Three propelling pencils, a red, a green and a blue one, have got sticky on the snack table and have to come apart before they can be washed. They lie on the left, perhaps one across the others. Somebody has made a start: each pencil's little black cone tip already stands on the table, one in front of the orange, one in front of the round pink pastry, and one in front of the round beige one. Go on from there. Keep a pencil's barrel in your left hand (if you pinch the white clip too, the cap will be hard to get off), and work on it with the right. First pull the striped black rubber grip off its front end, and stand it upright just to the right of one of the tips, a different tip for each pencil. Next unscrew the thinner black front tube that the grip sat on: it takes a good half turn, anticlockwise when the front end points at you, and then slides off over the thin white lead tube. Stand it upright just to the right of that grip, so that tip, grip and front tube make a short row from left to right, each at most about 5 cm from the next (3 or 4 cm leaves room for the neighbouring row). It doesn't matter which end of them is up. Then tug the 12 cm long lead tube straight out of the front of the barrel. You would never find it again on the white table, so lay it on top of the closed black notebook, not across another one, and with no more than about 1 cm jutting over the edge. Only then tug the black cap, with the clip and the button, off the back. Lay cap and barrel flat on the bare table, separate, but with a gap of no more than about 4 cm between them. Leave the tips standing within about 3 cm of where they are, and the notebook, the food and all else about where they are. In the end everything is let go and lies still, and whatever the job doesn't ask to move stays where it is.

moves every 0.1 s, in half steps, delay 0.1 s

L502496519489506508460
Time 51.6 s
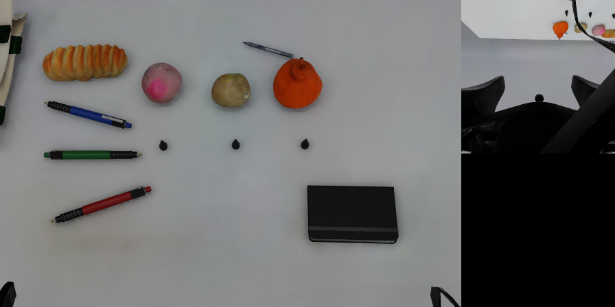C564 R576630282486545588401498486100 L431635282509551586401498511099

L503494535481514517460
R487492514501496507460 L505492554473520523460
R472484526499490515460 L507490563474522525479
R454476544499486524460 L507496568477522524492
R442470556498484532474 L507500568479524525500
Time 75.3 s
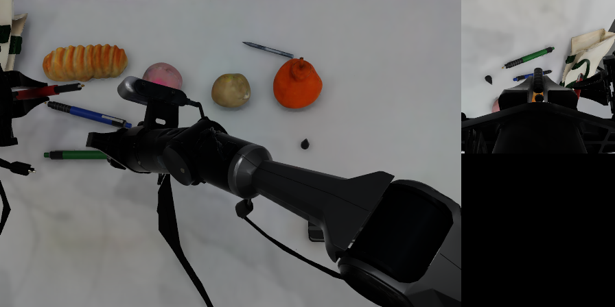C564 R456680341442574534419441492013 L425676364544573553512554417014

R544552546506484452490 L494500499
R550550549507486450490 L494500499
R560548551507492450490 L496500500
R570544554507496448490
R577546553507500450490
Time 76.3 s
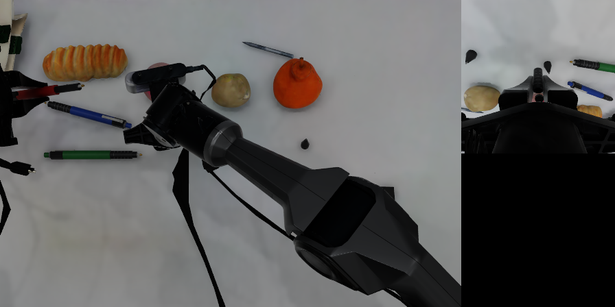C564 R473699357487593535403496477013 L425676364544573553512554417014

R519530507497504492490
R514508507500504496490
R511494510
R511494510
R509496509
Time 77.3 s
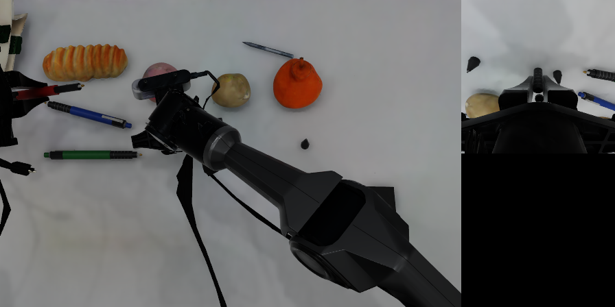C564 R476704359492593535403500478013 L425676364544573553512554417014

R503516499
R503514499498502499514
R503512499498502499514
R502512501498502499510
R503508499
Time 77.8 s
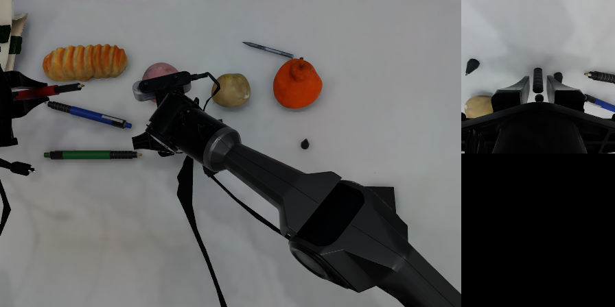C564 R476706359492593535402500478025 L425676364544573553512554417014

R503506499
R503504499
R501478498500500500500
R501450498501500503500
R500422500504502506500
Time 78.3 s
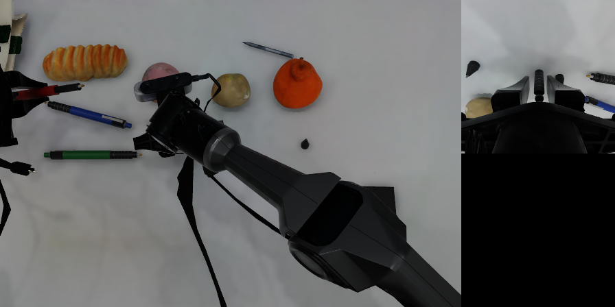C564 R476706358493594534402500479025 L425676364544573553512554417014

R496402503505502509500
R496422503503502508500
R498438504500512518512
R502450505500520527512
R503456508500528536507
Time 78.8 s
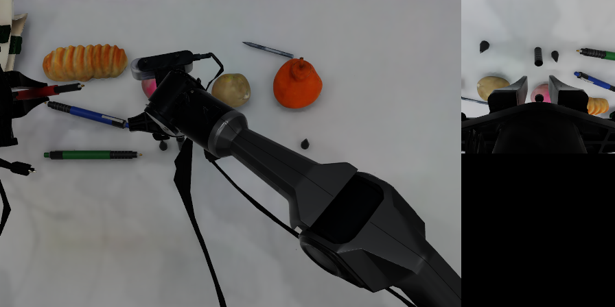C564 R477692359489593536402495483033 L425676364544573553512554417014

R501460512500530542500
R503464508499530544500
R505468504499530544500
R505468498500530542500
R505466494500530542500
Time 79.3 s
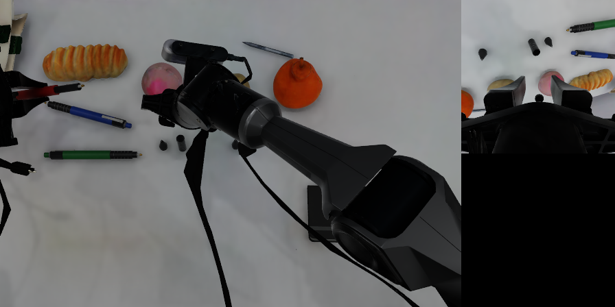C564 R480687360475589539404471505037 L425676364544573553512554417014

R508464488499530544500
R510462485499530544500
R511462481499530544500
R511462477499530544500
R514462471497530543500 L522500500500506500490
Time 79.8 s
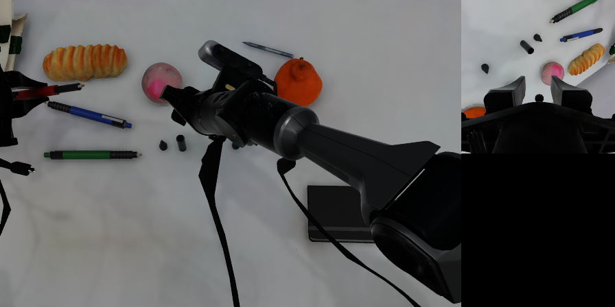C564 R483682357462581544419448526037 L425676364544573553512554417014

R518460467497530543500 L547498500500512500490
R518462467498526541500 L570498498500518500490
R518464468500524538500 L591498495500524500490
R516466472500520533500 L592498494502524501490
R517468470500520531500 L594498490500524500490
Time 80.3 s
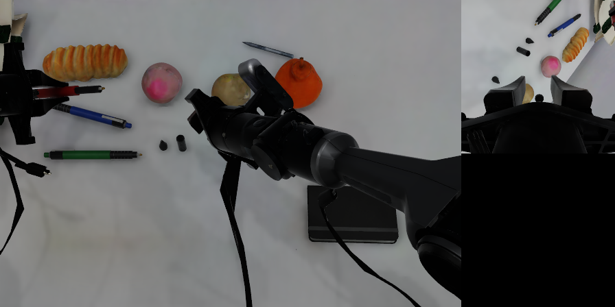C564 R488677350452572550440431542037 L435676364548573549505554416014

R518468467500518531500 L593498487500524500490
R518468462500518531500 L594496485500524500490
R519468460500518531500 L592496480502526501490
R523468458501516530500 L591496477502526501490
R525468459500516531500 L592498476502526501490
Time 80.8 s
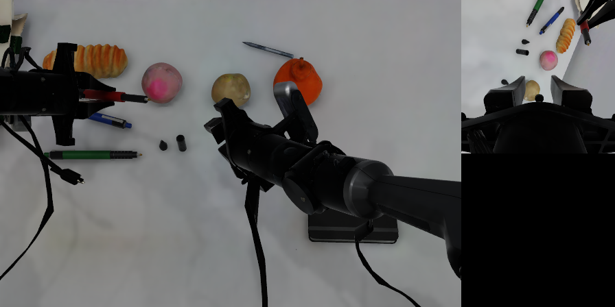C564 R494673343447564556461423550037 L453676362556572541492554416014

R528468456500516531500 L592498471502526501490
R531468455500516531500 L591496468502526501490
R533468454500516531500 L588498465502526501490
R536468453500516531500 L587498462502526501490
R540470450500516531500 L586498460502526501490
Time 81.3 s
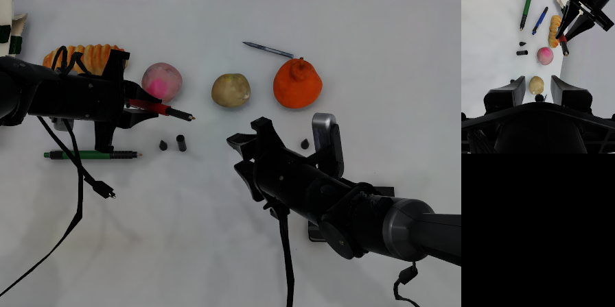C564 R502669334443554562482418555037 L471675356562572531478554419014

R544468450500516531500 L585496457502526501490
R541472457502514528500 L580498454502524501490
R532474467502510523500 L572498457502522501490
R524478474504508520500 L559498462502520501490
R519480480504506515500 L548496470503516499490
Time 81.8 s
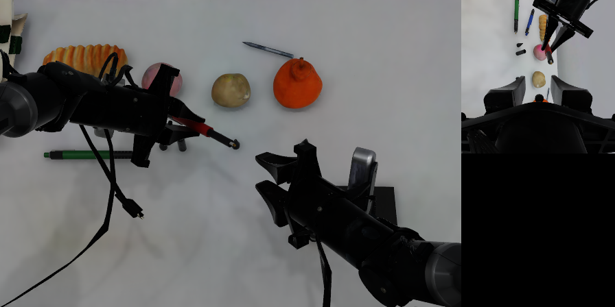C564 R510665326441545567502418557037 L487675348566572521465554424014

R514484485503506512500 L538496476503512499490
R509486491503504508500 L532496480503512499490
R503490493 L527498482502510501490
R502492496 L524498483502510501490
R502492496 L521498484500508500490
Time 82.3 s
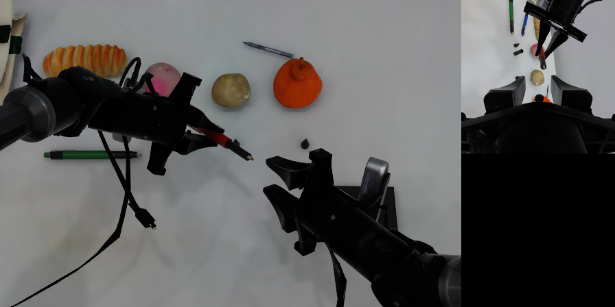C564 R512664324441542569508418557037 L493675344567572517460555426014

R500492496 L520498485500508500490
R500492496 L520498485500508500490
R501494498 L520498485500508500490
R501496498 L515498487502506501490
L511498492
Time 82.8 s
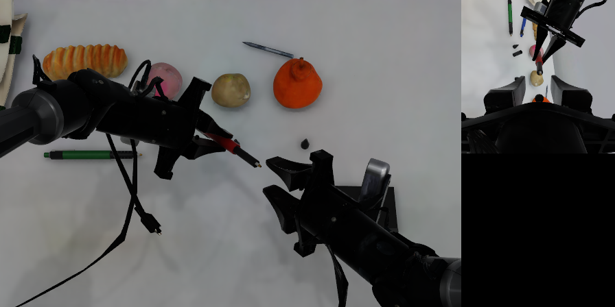C564 R512663323441541570509418556037 L496675342568572515458555428014

L507498495
L506498496
L504498495
L504498495
L504498497
hold
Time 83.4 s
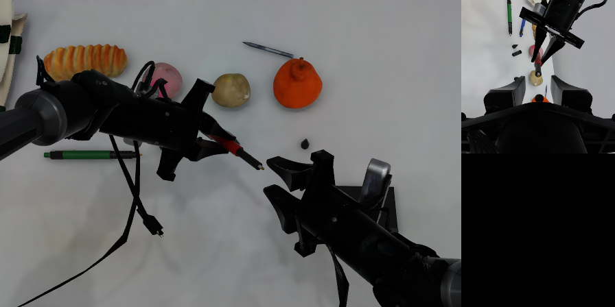C564 R512662323441540570509417556037 L497675341568572515457555428014

hold
hold
hold
hold
R486508515497500501500
R472516531494502504500
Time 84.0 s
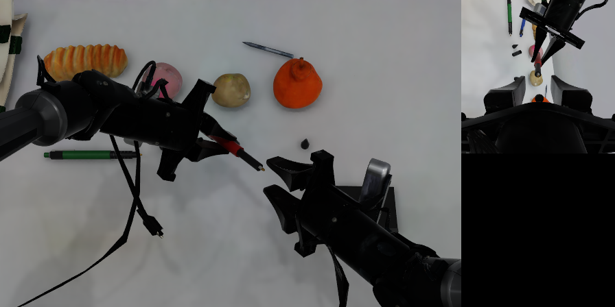C564 R512663323441540570509417556037 L497674341568572514457555429014

R460524541494502504500
R458528546495502502500
R468526538
R479520530
R489514517
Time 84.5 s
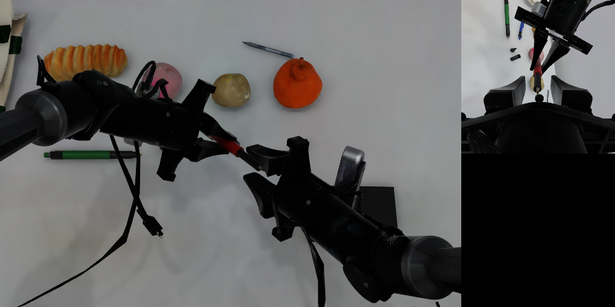C564 R505666330441541570511419557037 L497674341568572514457555429014

R495510511
R497506507497500501463
R499504506497500501463
R499504506497500501477
R499504506497502501490
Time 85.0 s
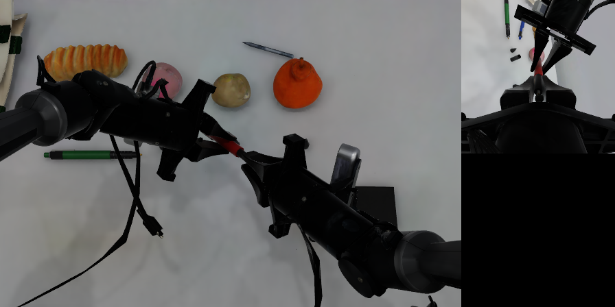C564 R505667331441541569511419557010 L497674341568572515457555429014

R497504505497502501490
R498504504497502501490
R499504502526484470490
R502504501552466439490 L504498497
R502502501574452411490 L504498495
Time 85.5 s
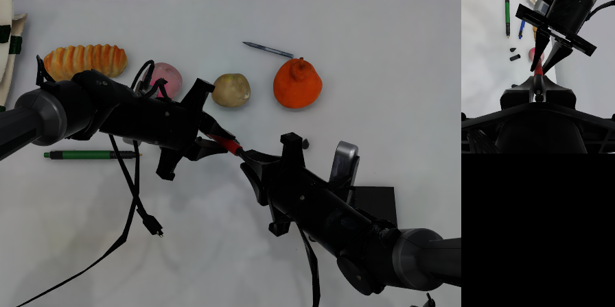C564 R504667331441541569503415553010 L497675341567572515457555429014

R502502501583446402490 L504500495
R503502499584444401490 L503500495
R503502499583444402490 L503500495
R503502499586444401490 L503500495
R503502499586442400490 L503500495
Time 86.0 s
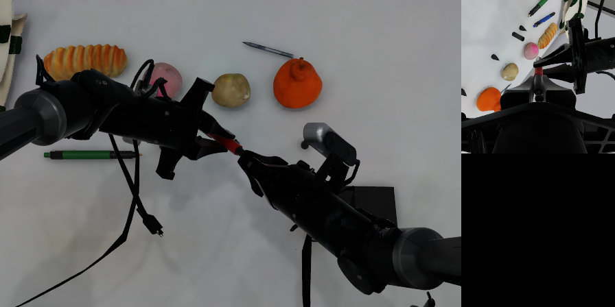C564 R504667332441542569438422494010 L497674342567572516457556429014

R502500496586442400490 L503500495
R504500497586444401490 L503500495
R502500496586444401490 L503500495
R502500496586442401490 L503500495
R502500496586442401490 L503500495
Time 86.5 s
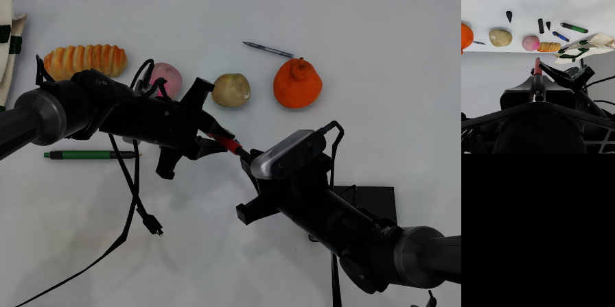C564 R504667331441542569423495437010 L497674342567572516457556429014

R502500496584444401490 L503500495
R502500496584444401490 L503500495
R500500496583444402490 L504500495
R500500496583444402490 L504500495
R502500496583444402490 L504498497
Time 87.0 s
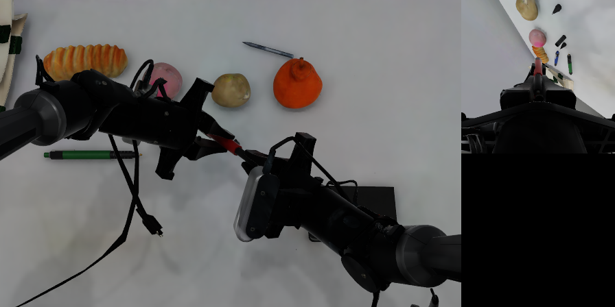C564 R504667331441542569476573436010 L497675341567572516457556429014

R500500496583444402490 L504500497
R500500496581444402490 L504500497
R500500496555462433514 L504500497
R500500496528480465510 L504500497
R500502496508494488507
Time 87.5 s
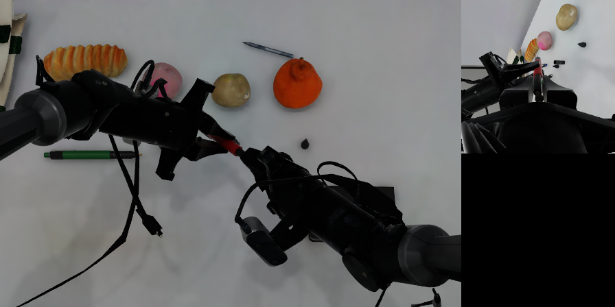C564 R504667331441542569543589483016 L498674340568572513456555429014

R500498496 L487502518504494502490
R500498496 L480504528505492503490
R499498497 L482504524505492504490
R497498496474518532500 L485504522505494504490
R499498497444536564500 L490502515504496502490
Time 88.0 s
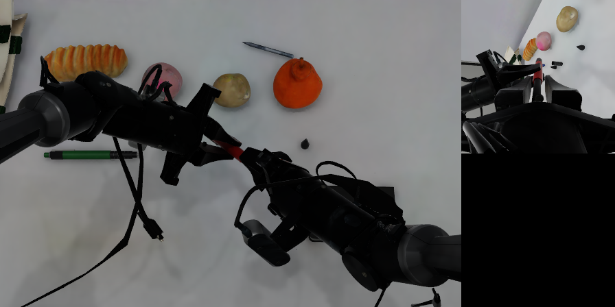C564 R504668331442543569545588484020 L499674339569571512456555429014

R499498497444518564500 L494502508
R498498495464490547500 L496504503
R496498494482466532500
R495502487489456523500
R496504485490468515480
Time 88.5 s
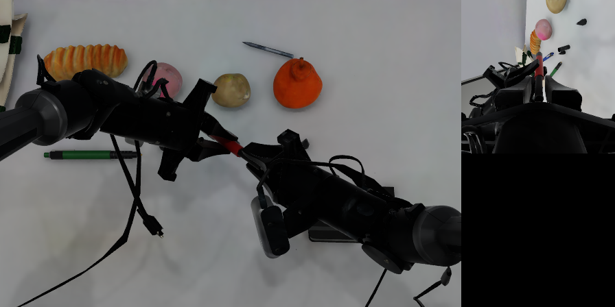C564 R504667331430539559516590459020 L498674340569571514457556429014

R494500488495482511480
R495500493497494505490
R496500494498498504491
R495500493498498504491
R507492481
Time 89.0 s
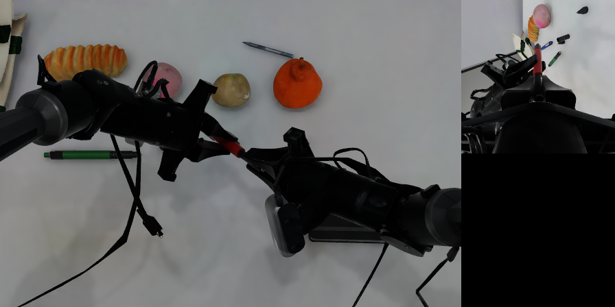C564 R504667330423537551515589458010 L498674340569572514456555429014

R518484468
R528476456
R535470450 L496500505
R536466449 L487502514503496504490
R533470454 L490502511
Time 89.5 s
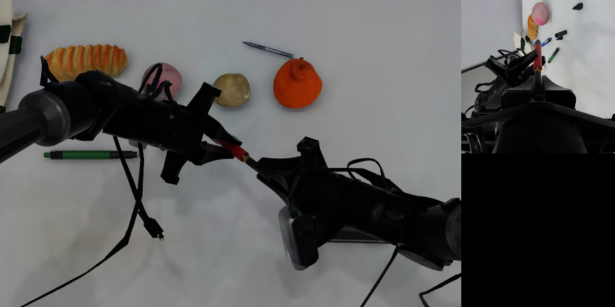C564 R509664325422537551514589457010 L498674339569571512456555429014

R527478462 L504500497
R522484473 L508498493
R518488477 L508500493
R515490478 L508500493
R514490480 L508500493
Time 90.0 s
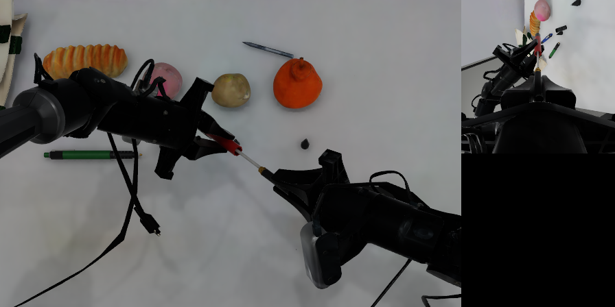C564 R513660319422536551514590458010 L497674341568572514456555429014

R515492483 L505500494
R518494486 L503500495
R520496487
R518498491
R514500494
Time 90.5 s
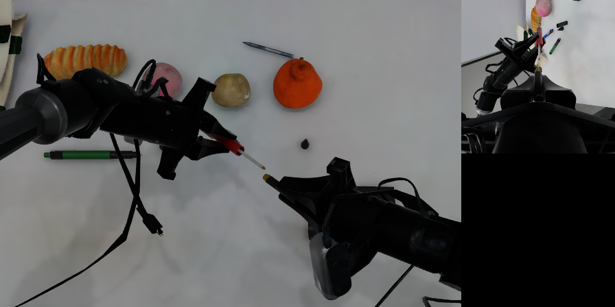C564 R515657315421535550514590459010 L497674341568572514457555429014

R511502496
R510504498
R509504500
R509504500
R509504500
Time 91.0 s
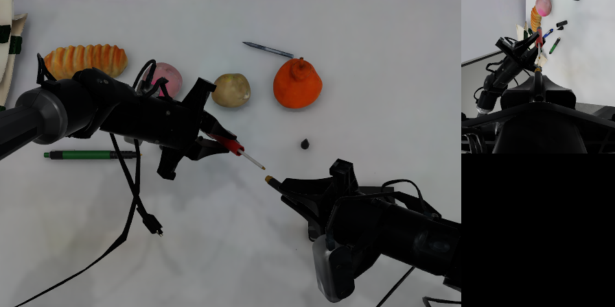C564 R515657315421535550514590459010 L497674341568572514457555429014

R506504501
R504502500
hold
hold
hold
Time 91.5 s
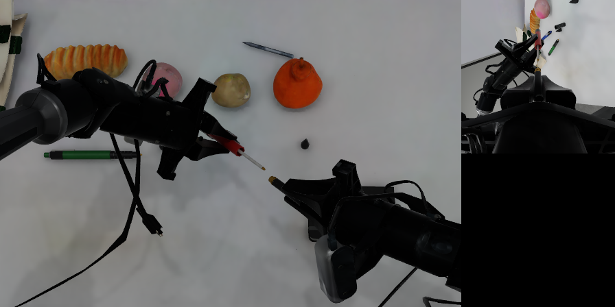C564 R516657315422536550514590458010 L497674341568572514456555429014

hold
R512492503499504497491 L479500516503494499490
R524484505495508496491 L458498531505490498490
R518488536492516494491 L440498542507486499490
R507498563491520491491 L426496551508482497490
R497502588491524491491 L424492552508482497490
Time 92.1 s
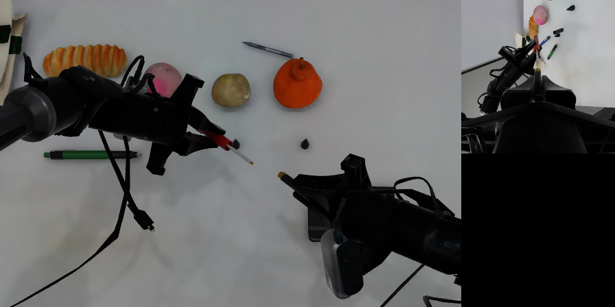C564 R519656317425540553515588455010 L492675344567572518458557429014

R494504573494518495491 L442492541506486496490
R492508572491520496491 L441490538506486496490
R489510577488522497491 L434490539508484497490
R489512588485526495491 L424490541508482497490
R489510568488520497491 L440490533506484496490
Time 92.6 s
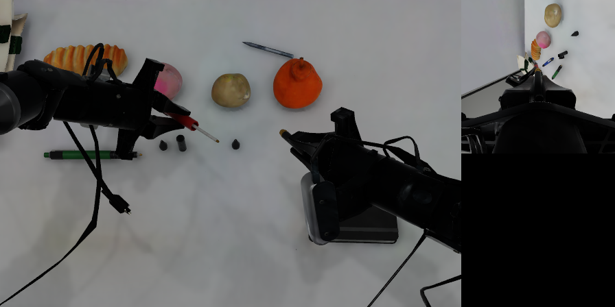C564 R519657333436547562512585448010 L479674352566570527464561429014

R488512565487520496491 L436490531508484497490
R487514567486522497491 L430488530508484497490
R485516577483526498491 L419488534510482498490
R488512556487520498491 L436488527507486499490
R486514551487520500491 L434488526509486500490
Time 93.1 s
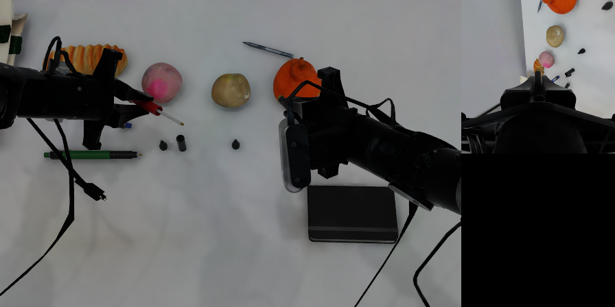C564 R518659348448554566505579439010 L464674359563569536471564429014

R484518552485520499491 L429486523509484500490
R479520561482524500491 L416486526512482499490
R483514545485518499491 L432486521507484499490
R481518540484518501491 L431486518509484500490
R479520539481520502491 L426486515509484500490
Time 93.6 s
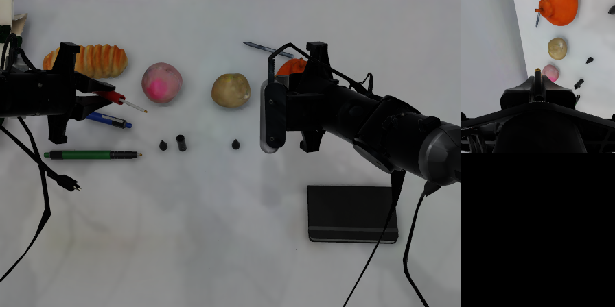C564 R516662359459561568497573432010 L450674363558568545476567430014

R474524545479522501491 L414486516511484501490
R481518531484516501491 L433486514509486500490
R474526532479520503491 L438486512509486500490
R465534536474524503491 L438486510509486500490
R454544535467528504491 L452488508507488499490
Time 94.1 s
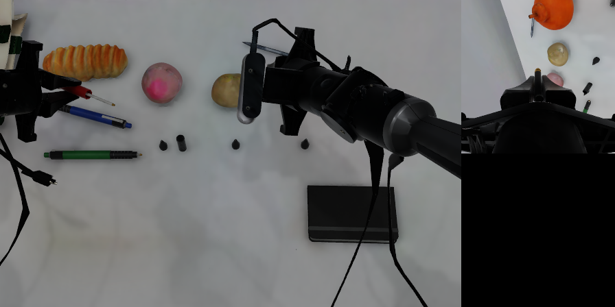C564 R513667367468570565485564424010 L437673365553566553480570432014

R451550527462532504491 L469488505503492499490
R444552511460530505491 L485490504503494499490
R440554500457528506491 L495490502
R436554485454526507491 L495490502
R433556472454522507491 L495490502
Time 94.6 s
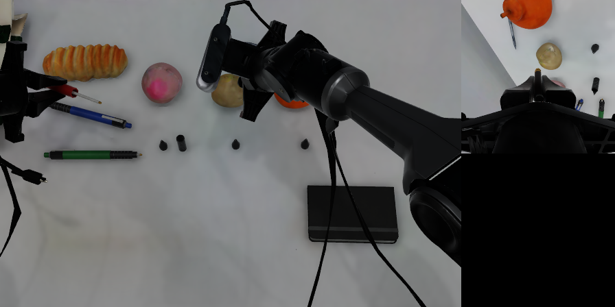C564 R504676372479584551467543416010 L433673365551566555482571432014

R433556459454520507491 L494492504
R432558452454516507491 L496494503
R450542460466510506491 L497498501
R455542456467506504491
R453546450467506504491
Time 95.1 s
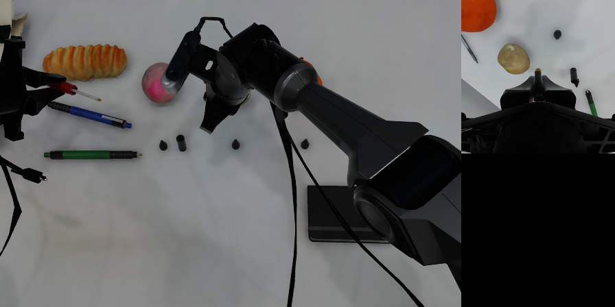C564 R493687365482594528454517413010 L433672365551565556483572433014

R452548448470504503491
R462564455475502501491
R471576464481500502491
R478556476490500502491
R484530488
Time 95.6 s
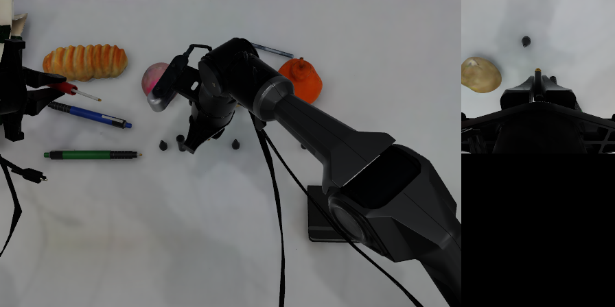C564 R487699358482598512450501413010 L433672365551565556483572432014

R487506496
R486500497
R486500497
R488498497
R488504497
